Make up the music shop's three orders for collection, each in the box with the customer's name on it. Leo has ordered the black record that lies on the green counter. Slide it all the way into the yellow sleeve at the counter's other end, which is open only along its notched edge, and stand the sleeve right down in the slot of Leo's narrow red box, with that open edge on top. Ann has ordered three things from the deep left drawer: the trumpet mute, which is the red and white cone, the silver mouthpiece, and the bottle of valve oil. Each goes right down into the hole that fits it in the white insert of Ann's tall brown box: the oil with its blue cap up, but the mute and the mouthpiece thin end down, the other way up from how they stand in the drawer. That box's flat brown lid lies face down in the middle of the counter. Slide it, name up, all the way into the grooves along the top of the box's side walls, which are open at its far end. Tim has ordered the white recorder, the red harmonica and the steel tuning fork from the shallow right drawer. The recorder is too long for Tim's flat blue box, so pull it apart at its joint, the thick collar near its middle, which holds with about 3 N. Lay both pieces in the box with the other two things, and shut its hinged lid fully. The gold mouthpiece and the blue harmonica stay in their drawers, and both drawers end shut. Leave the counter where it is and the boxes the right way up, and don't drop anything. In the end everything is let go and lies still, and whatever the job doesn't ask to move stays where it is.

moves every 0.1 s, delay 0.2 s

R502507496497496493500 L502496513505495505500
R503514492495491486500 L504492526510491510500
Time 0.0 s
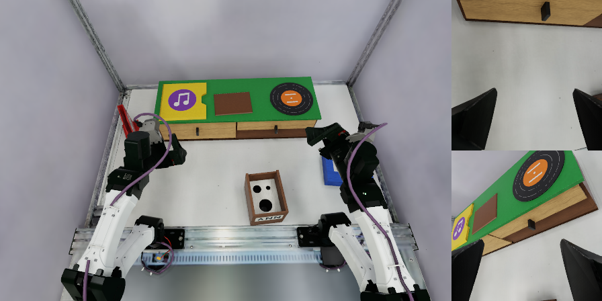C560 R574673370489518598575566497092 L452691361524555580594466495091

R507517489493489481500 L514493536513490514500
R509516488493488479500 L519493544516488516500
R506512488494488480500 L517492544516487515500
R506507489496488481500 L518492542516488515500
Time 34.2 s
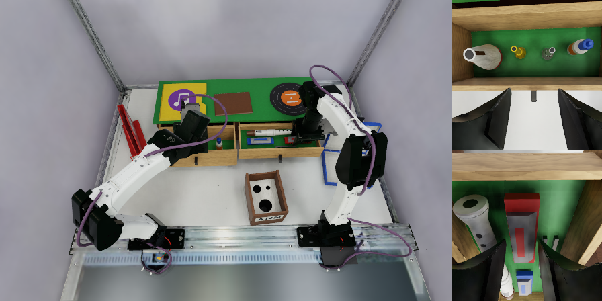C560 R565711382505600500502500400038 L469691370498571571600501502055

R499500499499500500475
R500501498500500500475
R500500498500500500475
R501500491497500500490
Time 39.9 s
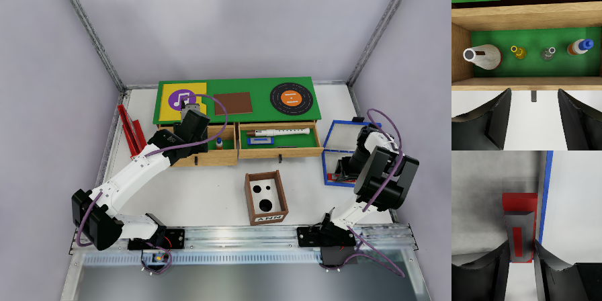C560 R609735352504599486490487401027 L469691370498571571600501502055

R503500511
R503503509499500501490
R502504508498500502490
R502502508
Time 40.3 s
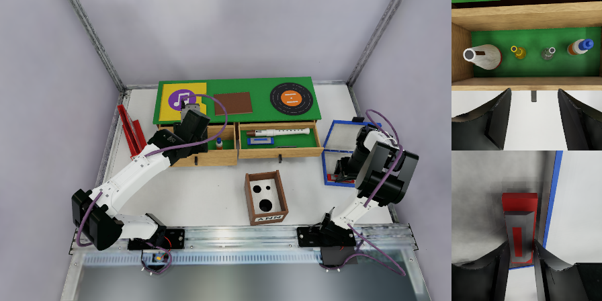C560 R609737353504599485490485402027 L469691370498571571600501502055

R501502507
R501502507
R501502507
R501502507
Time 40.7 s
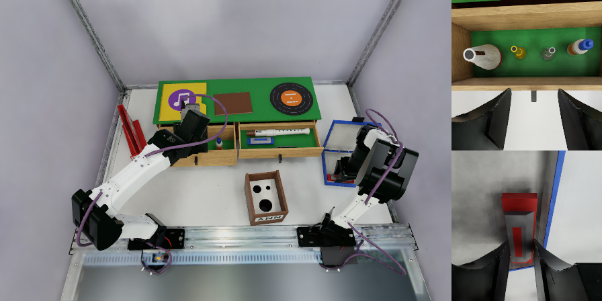C560 R609737353503598482490483402027 L469691370498571571600501502055

R501502507
R501502507
R501502507
R501502507
R501501506501500500514
R501501506501500500508
R501501506501500500507
R501501506
R498486503505501498500
R496471500509501496500
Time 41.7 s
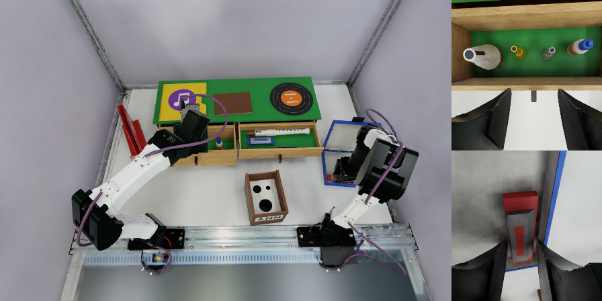C560 R609737353502598482491482402034 L469691370498571571600501502055

R490452497511501496500
R484436493510502496500
R474429490505502499480
R467427494501502502480
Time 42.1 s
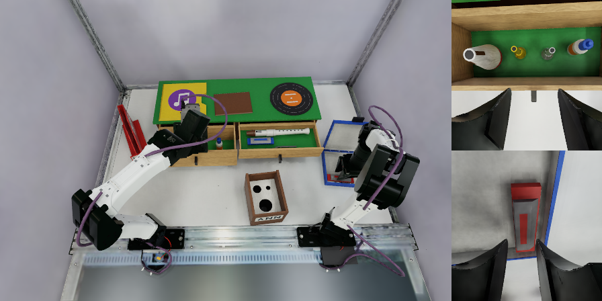C560 R610727354508599493490494401034 L469691370498571571600501502055

R459428500500502503485
R454430501500503504500
R446435506502503504500
R442439512505504505500
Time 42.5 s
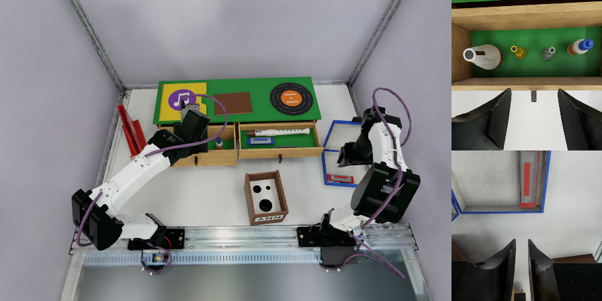C560 R602707358509600498492499400014 L469691370498571571600501502055

R444452511506504505500
R448464507506505506500
R453474503505505506500
R465481500503505505500
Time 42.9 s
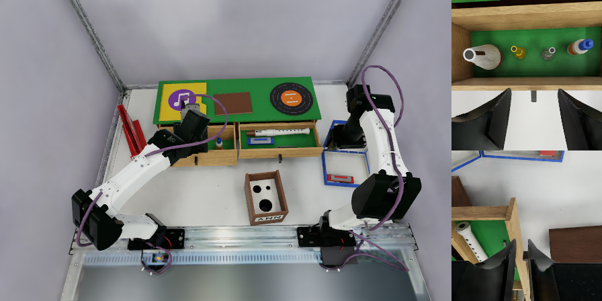C560 R586692364507599508495509401014 L469691370498571571600501502055

R464483504504503505500
R462485507503502506500
R454486510502500506500
R463488508501501505500
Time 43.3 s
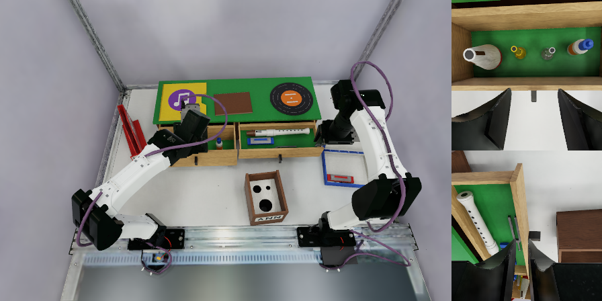C560 R575688366505599512495512401014 L469691370498571571600501502055

R463493507500501505500
R463498507498501504500
R458500508497500504500
R456507512496499504500
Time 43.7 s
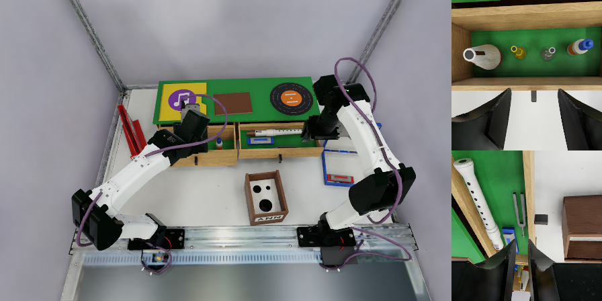C560 R564687370502599512497512401014 L469691370498571571600501502055

R459512512496499503500
R462513512497500503500
R470507510499500503500
R477507506500501503500
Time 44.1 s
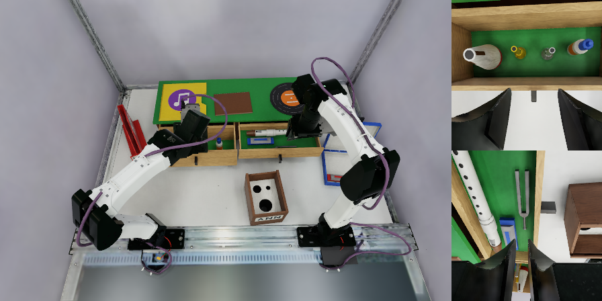C560 R553693374502600506501506400014 L469691370498571571600501502055

R483507502500501503500
R484508499499501503500
R485512496498500502500
R487514494496500502500
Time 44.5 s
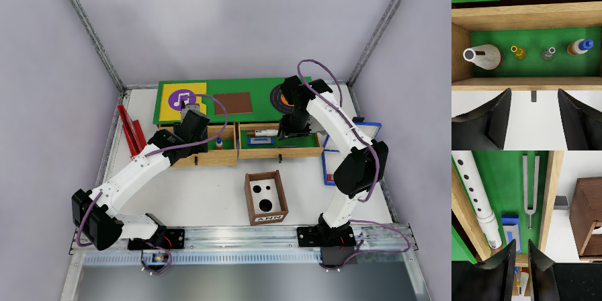C560 R548696376501600507501507400014 L469691370498571571600501502055

R488513493496500502500
R489510494497500502500
R490509493497500502500
R490509492497500501500
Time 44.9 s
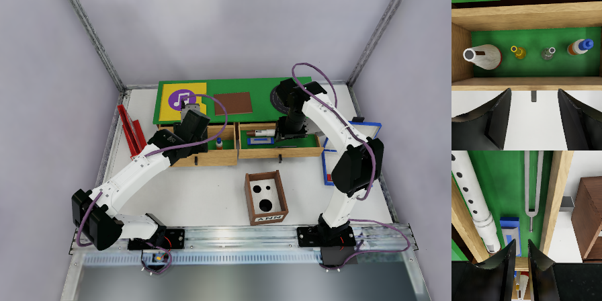C560 R546700377502600505502505400014 L469691370498571571600501502055

R490509492496500501500
R491506492497501501500
R493504492497501502500
R494501492498501502500
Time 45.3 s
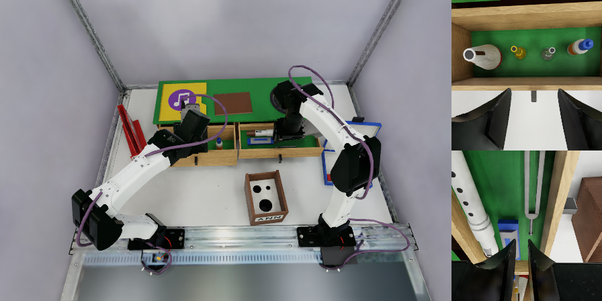C560 R545703376502600504503504400014 L469691370498571571600501502055

R495500492
R495499492
R495499492
R495499492
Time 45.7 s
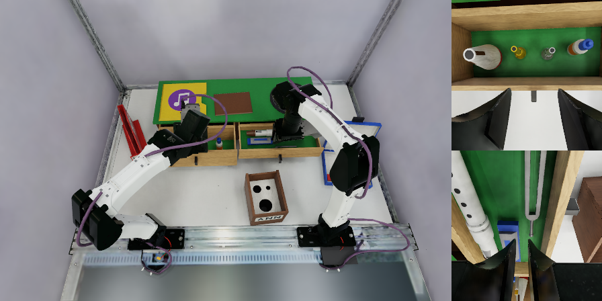C560 R544704376502600503503503400014 L469691370498571571600501502055

R496498494
R498497496
R500496498
R501496499
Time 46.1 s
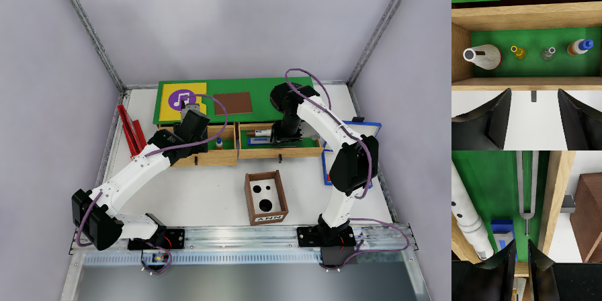C560 R543704375500600501502501400014 L469691370498571571600501502055

R501496500
R501496500
R501497500
R501498500
hold
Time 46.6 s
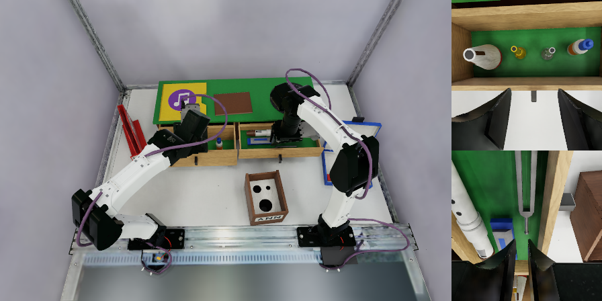C560 R543704375500600502502502400014 L469691370498571571600501502055

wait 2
R500507498497500499500
R500512497495500498500
R499513497495500498500
R499517497494500497500
R499520497493500497500
R500523497492500496500
R500524496492500496500
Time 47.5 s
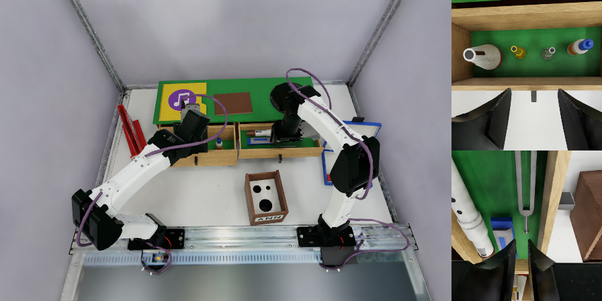C560 R543704375500600502502502400014 L469691370498571571600501502055

R500523496492500496500
R500522496492500496500
R500521497493500496500
R500518497494500497500
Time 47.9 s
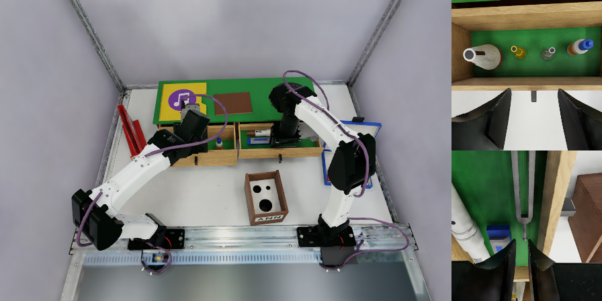C560 R543707374502600498502498400014 L469691370498571571600501502055

R500515497495500497500
R501513497495500498500
R500513497495500498500
R500512497495500498500
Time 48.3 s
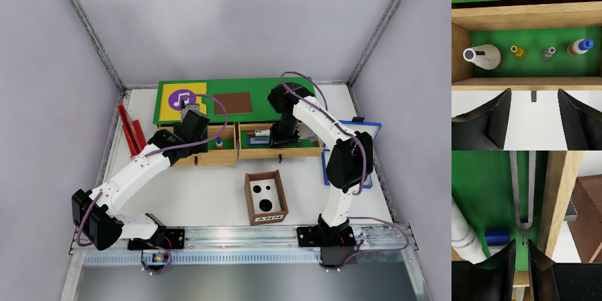C560 R542709374503600496502496400014 L469691370498571571600501502055

R501512497495500498500
R501511497496500498500
R501507497497500498500
R500503497
R500502498
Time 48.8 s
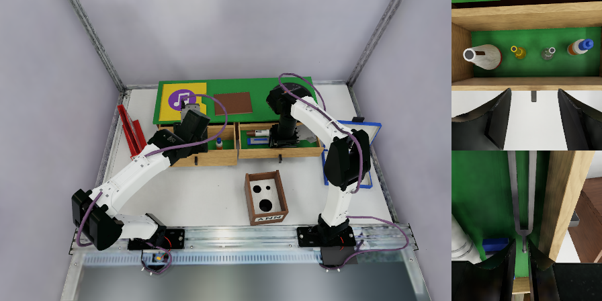C560 R543711374504600494502493400014 L469691370498571571600501502055

R500503498
R501503498
R501503498499500499487
R500503498499500499487
R501503497499499499493
R501503497
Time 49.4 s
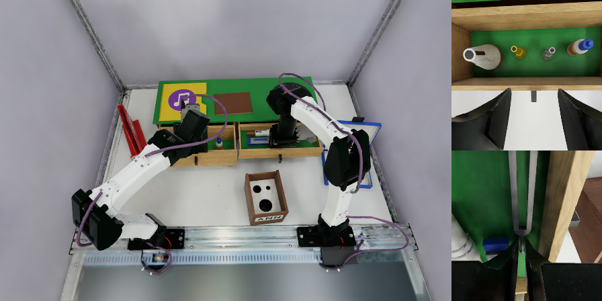C560 R542711374504600494502493400005 L469691370498571571600501502055

R501503498
R501503498
R502503493497499498497
R504502489495499498497
R504488491497499499497
R504475493498498499497
R510457495503497501497
R513441502510497504497
R529436501516497506497
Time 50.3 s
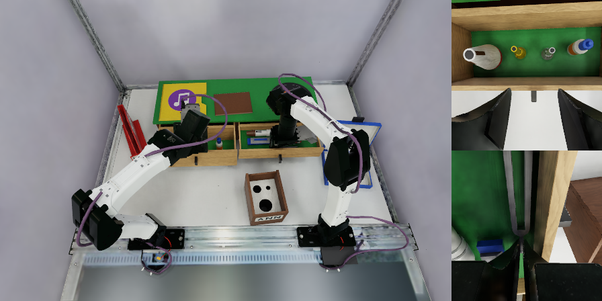C560 R543709372506599489502489401005 L469691370498571571600501502055

R544433495519497506497
R555441491518499504497
R556455487515499502497
R551471485510497499497
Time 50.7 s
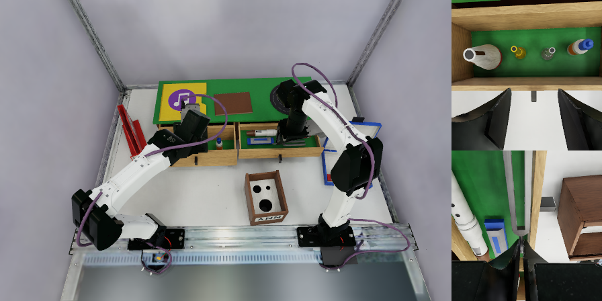C560 R552694371500600502503502400005 L469691370498571571600501502055

R535483492507496499497
R536487494507497498497
R539489494507498497497
R548489492507499497497
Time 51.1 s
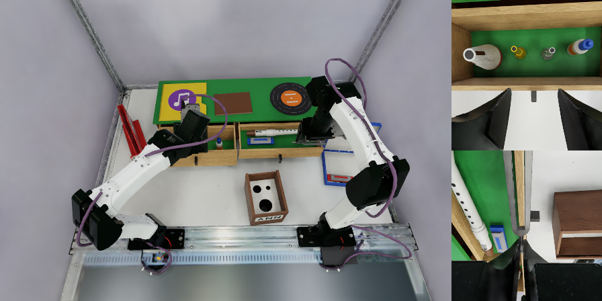C560 R564690367501600504503504400005 L469691370498571571600501502055

R539486496508499497497
R538492499507498497497
R538499501506498496497
R545505502505499496497
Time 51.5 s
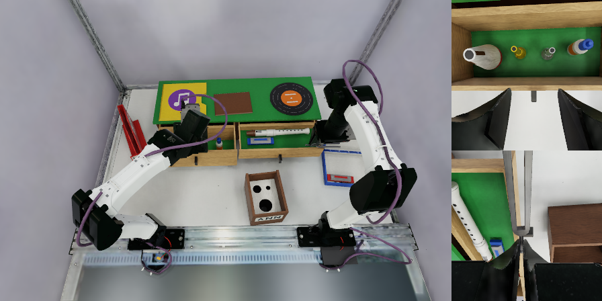C560 R575690364503600504501504400005 L469691370498571571600501502055

R548510505506501496497
R546512509509500495497
R544516511510499495497
R534508513511499495497
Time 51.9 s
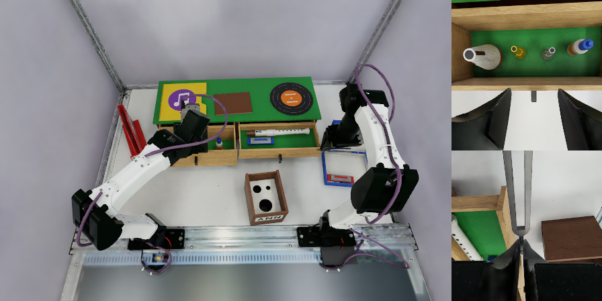C560 R587696362504600498498498400005 L469691370498571571600501502055

R533511515513499494497
R532515515513500494497
R536524512513501494497
R532514514513501494497
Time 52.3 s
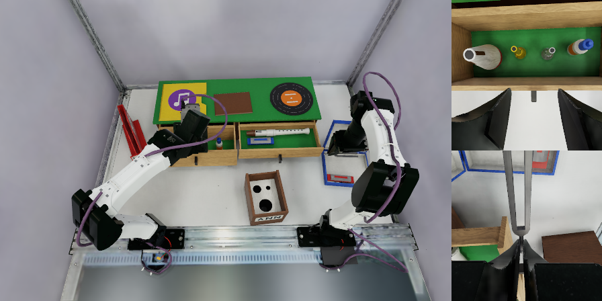C560 R594705362504600498497498400005 L469691370498571571600501502055

R528515515513501494497
R526517515512500494497
R526524512510501494497
R524518512510501494497
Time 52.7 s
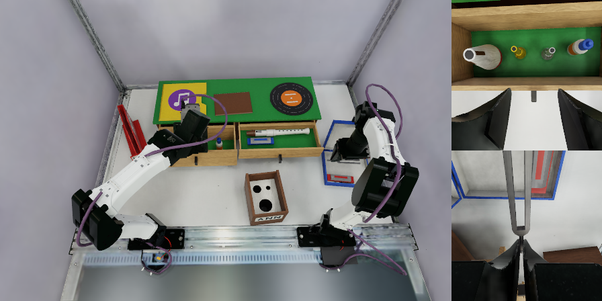C560 R600714361505600499495499400005 L469691370498571571600501502055

R522515514510501494497
R520513514509501495497
R519513512507501495497
R517512511506501496497
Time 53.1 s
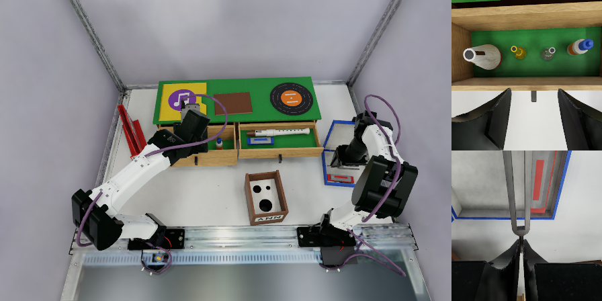C560 R602723359505600499493500400005 L469691370498571571600501502055

R516509512506500496497
R516506512507500496497
R516504512507501495497
R516503511507501496497
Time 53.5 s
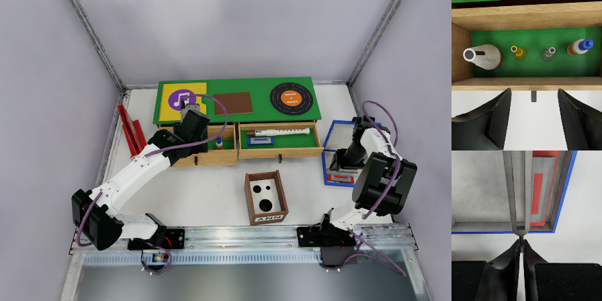C560 R603728358504600498492498400004 L469691370498571571600501502055

R515503511506501496497
R516503511506501496497
R515501511506500496497
R514498511506500496497
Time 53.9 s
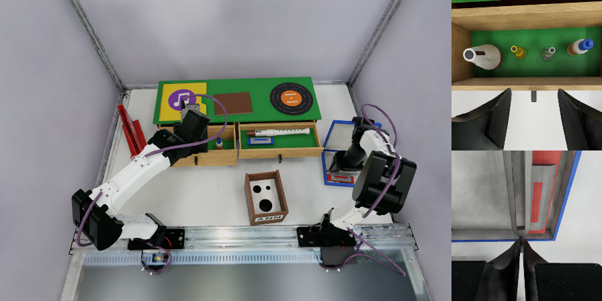C560 R603731358504600498492498400004 L469691370498571571600501502055

R514495512506500496497
R514495512506500496497
R514495512506500496497
R514494512506500496497
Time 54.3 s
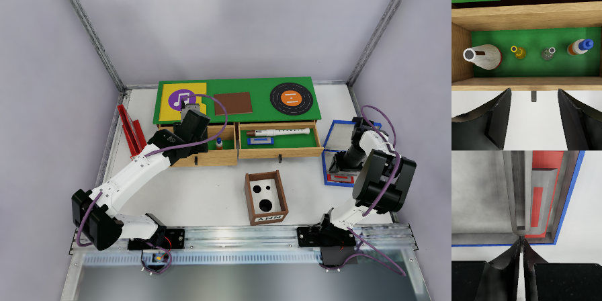C560 R604732358504600497492498400004 L469691370498571571600501502055

R513494511506500496497
R509494509505500496497
R506494508504500497497
R504494506503500498497
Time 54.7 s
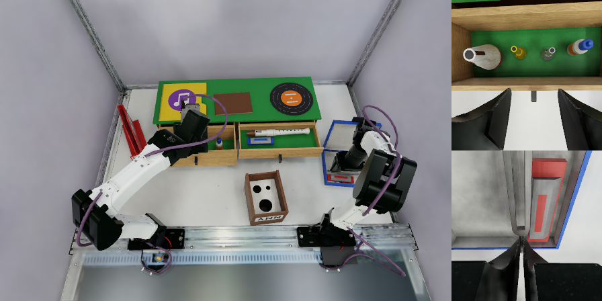C560 R606732359506600500492501400004 L469691370498571571600501502055

R502494505
R502494504
R501495503
R500497501
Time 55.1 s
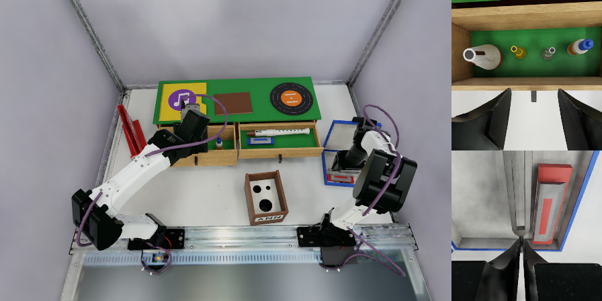C560 R607731361507600502492503400004 L469691370498571571600501502055

hold
hold
hold
hold
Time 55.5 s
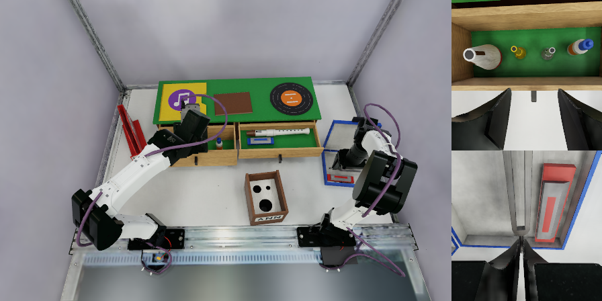C560 R607730361508600503492504400004 L469691370498571571600501502055

R500505499498500501497
R500509500496500502497
R500514500494500503497
R500517500493500503497
R499518499492500504497
R499513498494500503497
R499512499495500502497
R499512498495500502497
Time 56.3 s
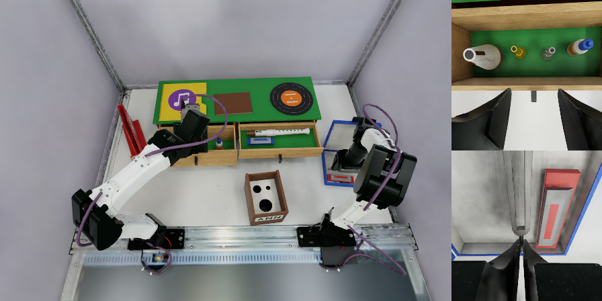C560 R607734362506600498492499400004 L469691370498571571600501502055

R499514497494500503497
R499515498494500503497
R499512498495500502497
R498509498496500502497
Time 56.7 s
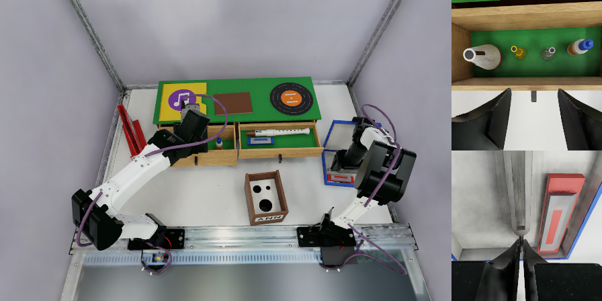C560 R607736362505600495492496400004 L469691370498571571600501502055

R499507498497500501497
R499506498
R498506497497500501497
R498506497497500501497
R498506497
R499504498
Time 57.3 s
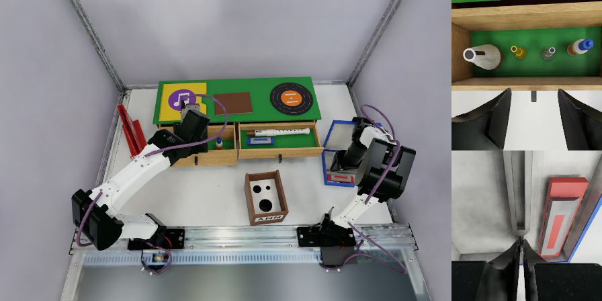C560 R607737362504600493492494401004 L469691370498571571600501502055

R499502499
R499502499
R499502498499500501514 L511499504502508501500
R499501498500500501508 L522498507504517502500
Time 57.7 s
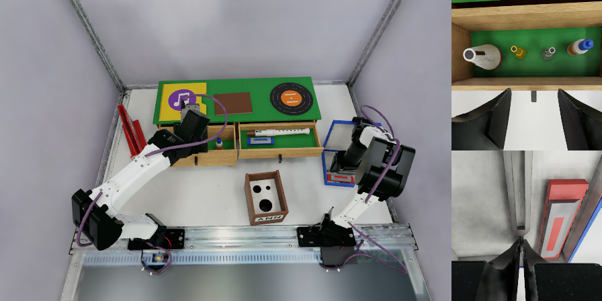C560 R607737362504600492492493401004 L469691370498571571600501502055

R499501498500500501506 L533498511505524503476
R499501502 L541500512505529504476
R497487497505501499500 L545502511504532506482
R495473494508501497500 L547502511505533506500
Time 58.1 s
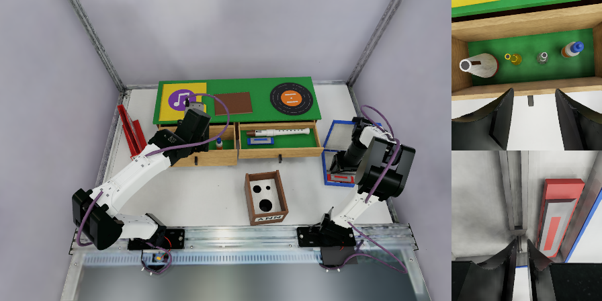C560 R607737361504600491492492401012 L474690373506568573599503488033

R495473493508500497500 L535499508505525503500
R492464489508501497500 L534494508505523502500
R489462483505501498500 L533492508506522501500
R486463477502502500500 L534493508505523502500
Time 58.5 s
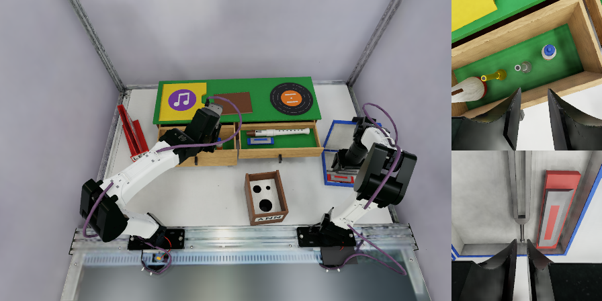C560 R608730362508600501492502400012 L483693375520568570593509465032

R484458478501502499520 L537492509505524501500
R481455481501503499520 L537488510506524500500
R480451485502503499515 L538486510507524500500
R477450491504503498500 L539487509507524500500
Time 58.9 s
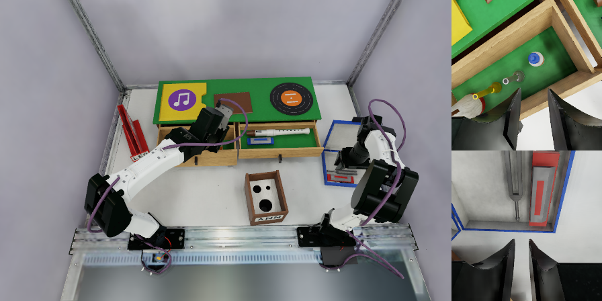C560 R605720358509600504491505401030 L489695377529569566585513449032

R475451494504503497500 L539488508507525500500
R473453495503503497500 L539488508506525500500
R470458500503503498500 L538489508506525500500
R469462503504504498500 L539488508506525500500
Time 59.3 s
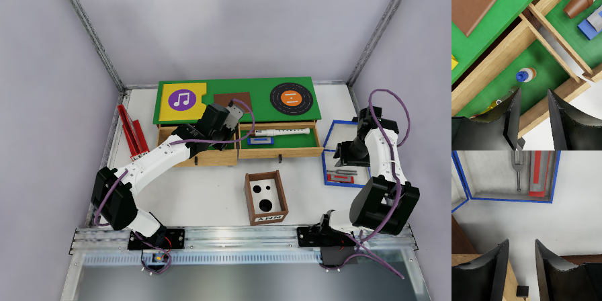C560 R598706359512599510492511401031 L496695379539569561573517434032

R467465505505504498500 L539489507506525499500
R466471510505503498500 L538490506506525499500
R466476514505503498500 L538490505506525499500
R466482517504502498500 L537490505506525499500
